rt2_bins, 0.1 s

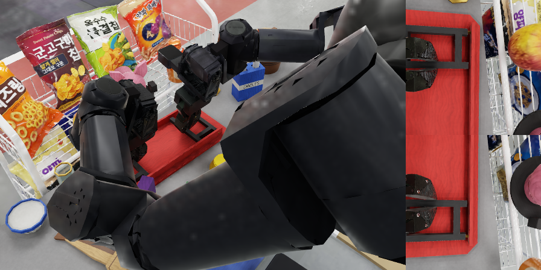R 475 -110 22, 26 -3 -97, -14 -99 -1, 12. L 501 64 22, 25 -4 -97, -15 -99 0, 12. Camera -13 426 726, 44 -55 -71, -78 -62 0

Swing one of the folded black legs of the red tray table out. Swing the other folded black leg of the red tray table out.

0 128 127 130 135 127 128 255 128 128 130 120 129 127 255
